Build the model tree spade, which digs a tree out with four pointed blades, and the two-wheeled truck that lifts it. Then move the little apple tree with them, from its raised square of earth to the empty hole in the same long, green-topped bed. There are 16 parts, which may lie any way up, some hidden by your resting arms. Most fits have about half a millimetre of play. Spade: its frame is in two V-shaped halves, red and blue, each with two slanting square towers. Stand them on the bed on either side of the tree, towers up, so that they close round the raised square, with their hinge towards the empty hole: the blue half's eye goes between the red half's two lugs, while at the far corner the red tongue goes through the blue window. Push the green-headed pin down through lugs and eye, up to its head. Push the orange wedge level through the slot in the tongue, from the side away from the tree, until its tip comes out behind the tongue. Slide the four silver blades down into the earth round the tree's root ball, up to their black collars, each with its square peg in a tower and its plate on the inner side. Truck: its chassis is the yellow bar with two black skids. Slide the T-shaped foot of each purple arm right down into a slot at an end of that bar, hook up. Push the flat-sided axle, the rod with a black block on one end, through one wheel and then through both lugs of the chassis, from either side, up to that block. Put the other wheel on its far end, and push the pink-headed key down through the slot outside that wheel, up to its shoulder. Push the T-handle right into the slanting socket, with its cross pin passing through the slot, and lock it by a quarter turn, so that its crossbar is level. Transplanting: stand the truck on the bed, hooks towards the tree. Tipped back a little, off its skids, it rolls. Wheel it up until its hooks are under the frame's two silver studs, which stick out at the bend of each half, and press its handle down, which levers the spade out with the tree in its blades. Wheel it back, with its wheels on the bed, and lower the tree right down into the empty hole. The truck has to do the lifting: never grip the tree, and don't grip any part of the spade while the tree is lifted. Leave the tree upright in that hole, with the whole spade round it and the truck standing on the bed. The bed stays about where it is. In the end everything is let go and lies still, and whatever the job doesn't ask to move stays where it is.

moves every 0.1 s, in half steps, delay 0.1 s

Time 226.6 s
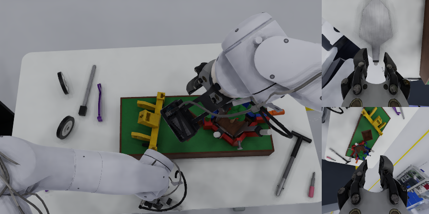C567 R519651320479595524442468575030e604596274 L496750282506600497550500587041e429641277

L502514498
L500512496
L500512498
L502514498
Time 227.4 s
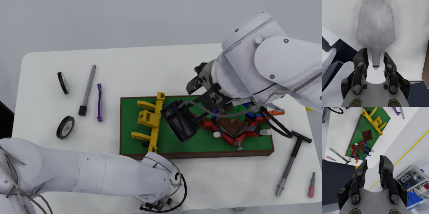C567 R519651320479595524442468575030e604596274 L497754282506600496550500587041e430644277

hold
hold
hold
L498500500500500500460
L498500500500500500460
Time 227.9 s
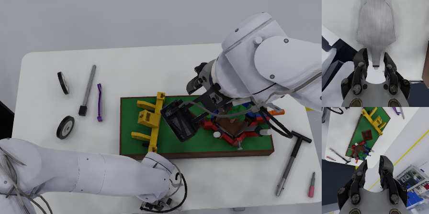C567 R519651320479595524442468575030e604596274 L497754282506600496550500586035e430645277

L500500500500500500473
L500500498500500500478
L500500498500500500478
L500500498500500500478
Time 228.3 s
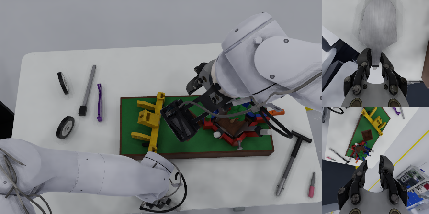C567 R519651320479595524442468575030e606597274 L497754282506600497550500587023e429644276

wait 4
R502508498504500506507 L500488500
R506516496507500512507 L500476502
R512528493511498523505 L503452512500498496490
R514536491513498529500 L505438520502498494490
R517538489511498527500 L508434534504494490490
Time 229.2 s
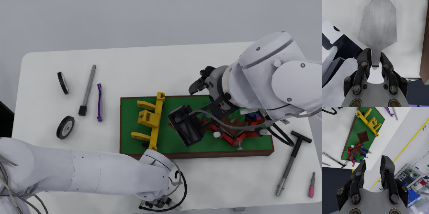C567 R521655320468589531447456572037e613603274 L497748282507600496549500587023e428641276

R515534489509498522500 L512436541505492488490
R512528491509498520500 L510440543505492488490
R512528491509498520500 L512440543505492486490e471488483
R512528491509498520500e548536468 L512440545505492486490e469492482
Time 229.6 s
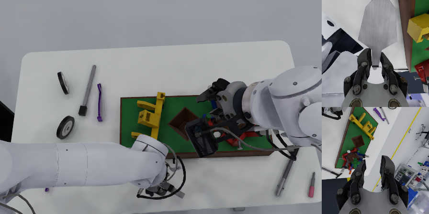C567 R523661319453580538454442567037e626614270 L498736290515599499544494589023e423635273

R512528491509500520500e544534464 L512438545505490486490
R514530491509500520500 L512438547505490486490
R514532491509498520500 L512438549505490486490
R514534491507500518500 L510438549505492486490
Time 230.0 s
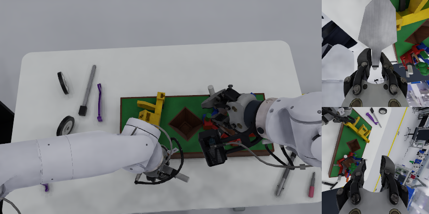C567 R525665318441568543464430561037e635622263 L501724298524597503537488592023e418632270

R510532492505500516500 L510438549505492486490
R504530496505498516500 L510436549505490486490
R502530498507500514500 L510436549505490486490
R498528500504500508500 L510436549505490486490e488496491
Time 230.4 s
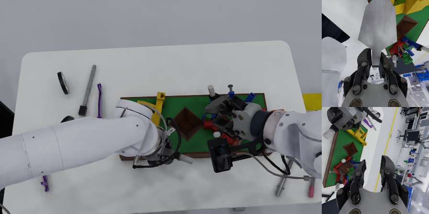C567 R526671318433557547473422556037e640628258 L503712307533594507530483594023e415629268

R490522502 L510438549505490486490e490500492
R488516507500500502500 L512438547505490486490
R492510504 L510440545505490486490
R498504500 L508444542505492488490
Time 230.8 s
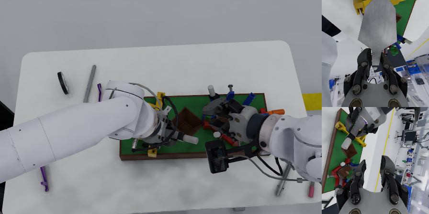C567 R525674319431555548475421555037e640630258 L505700315541590512521478595023e414628267

L506454534504494490490
L507460528504494490490
L505472518502496494490
L501478518502496496490
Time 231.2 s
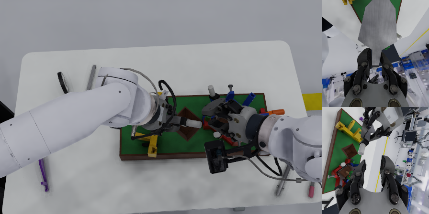C567 R525675319431555548475421556037e639631258 L506692321547587516516474595023e413626266

L503480516502498496490
L503480514502498496490
L505480512500498496490
L506482510
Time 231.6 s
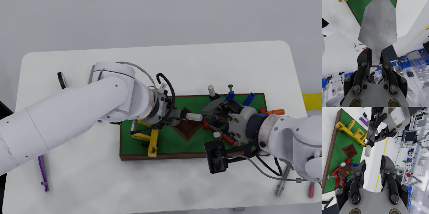C567 R525675319431555548475421556037e639631258 L506689324548586517513473595023e413625266

L503484512502498496490e498508500
L503484512e498510500
L502488508
L502492504
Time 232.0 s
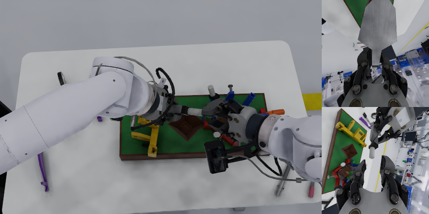C567 R525675319431555548475421556037e639631258 L507686326550585519511472595023e413626266

L502496502
L502496502
L502496502
hold
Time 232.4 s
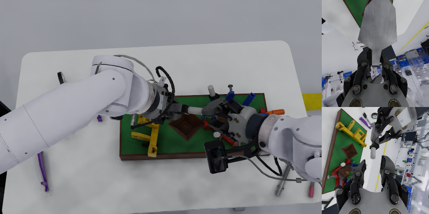C567 R525675319431555548475421556037e639631258 L507686326550585519511472595023e414626266

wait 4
R496504504
R492508506
R492510506
R492510506500498500500
R492510506
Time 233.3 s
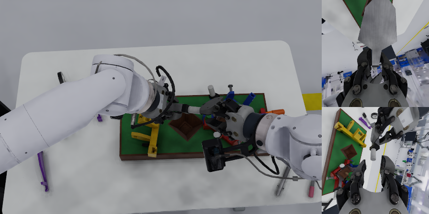C567 R523676320431555548476421556037e638631260 L507686326550585519511472595023e414626267

R492510504
R492510504
R490510506
R494508504
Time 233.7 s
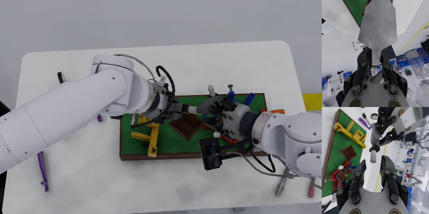C567 R522677321431554547476420555037e637631262 L507686326550585519511472595023e414626267

R494508504
R492510506
R492508504
R494508504
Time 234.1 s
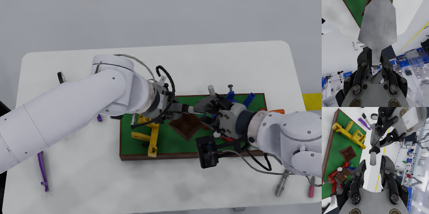C567 R520678322431554547475420555037e636632264 L507686326550585519511472595023e414626267

R492510506
R494508504
R492508504
R490510506
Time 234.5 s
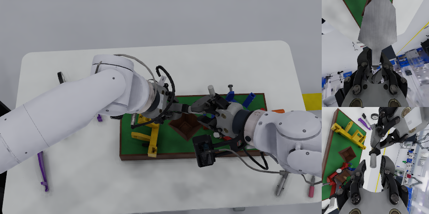C567 R519679323431554547476420555037e634632265 L507686326550585519511472595023e414626267

R494508504
R494508504
R492508506
R492508504
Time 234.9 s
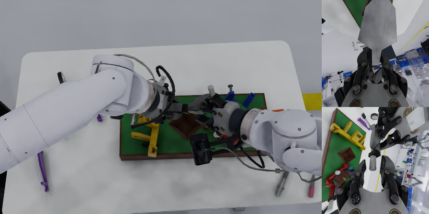C567 R517681325431554547476420555037e633632267 L507686326550585519511472595023e414626267

R498506500
hold
hold
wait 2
R500502500500500500463
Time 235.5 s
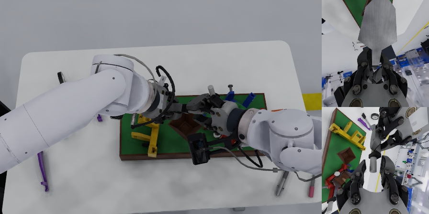C567 R517681325431554547475421555037e632632268 L507686326550585519511472595023e414626267

R500500500500500500463
R500500500500500500476
R500500500500500500483
R500500500500500500483
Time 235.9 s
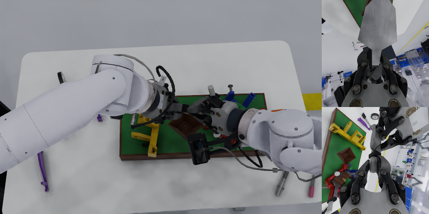C567 R517681325431554547475420555017e632632268 L507686326550585519512472595023e414626267

R500500500500500500483
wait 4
L500500500500500498514
L500500500500500498513
L500500500500498500510
hold
hold
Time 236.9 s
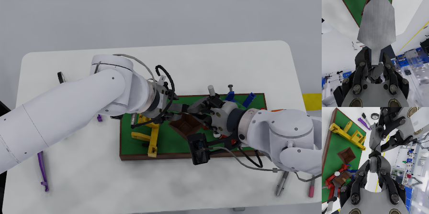C567 R517681325431554547475420555017e632632268 L507685327550584519511472595034e413626266

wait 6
L492490498
L486480495
L476464493
L472450491
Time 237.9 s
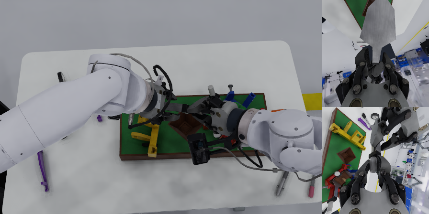C567 R517681325431554547475420555017e632632268 L505683325550585519511473596034e412625265

L470446493
L472450493
L484472495
L496490500
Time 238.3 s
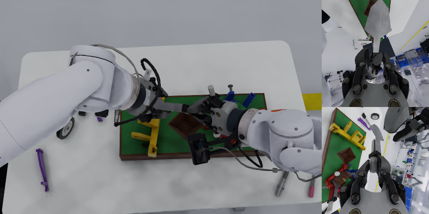C567 R517681325431554547475420555017e632632268 L500674324550585519510472596034e409621261

hold
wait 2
R515500513502494496490
R531500525502488492490
R550496548503488486490
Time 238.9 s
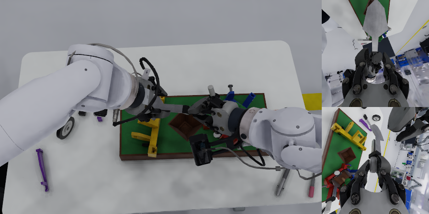C567 R518682325430556544471421554017e633632267 L500673323550585519511472595034e408621261

R555494555503488484490
R555490555505490486490
R556490551503490486490 L510504504502500496500
R556490553501488484490 L520508509502500494500
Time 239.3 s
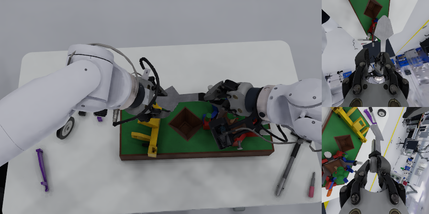C567 R529681334432563538458424549017e634629265 L500673324550584519511472595034e408621261

R557488555501490482490 L524512509502500494500
R555488555501490482490 L537518518506502490500
R554488553501488482490 L549524522507502488500
R556490553501488482490e473460519 L553526521505500488500
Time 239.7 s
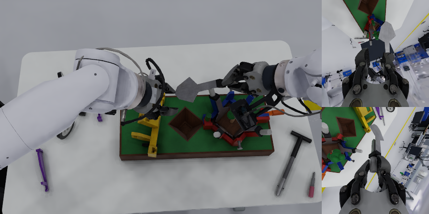C567 R540679344437571531444431545017e632625267 L506676327555580522509468594034e410624263

R554490553501486482490e467456522 L555524523507500486500
R557492557501486478490 L557528525509500486500
R551490555503488480490 L553528523507500486500
R550490552503488484490 L553526523507500486500
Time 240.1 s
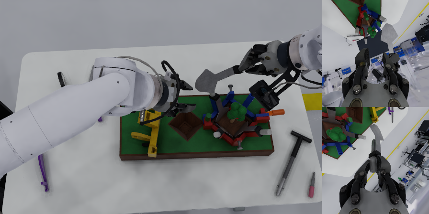C567 R551678354444579524430439538017e626618271 L517681332563573526506462592034e415630268

R554492553505486486490 L553526525507500486500
R556492553505486484490 L553528521507502488500e529544519
R558504547503484484490 L545524520506500490500e525542517
R558514545503482484490 L541518518505500488500
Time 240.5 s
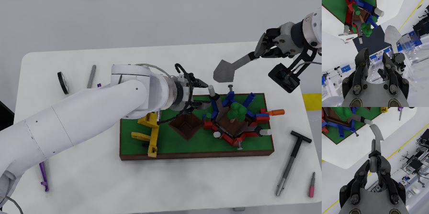C567 R561676363450584519420446527017e618616276 L527686336569566530503456590034e420637272

R548520534501488486490 L529512513502500492500
R533540514497486486490 L512508507
R526560499493478486490 L504502502
R522554497493484488490
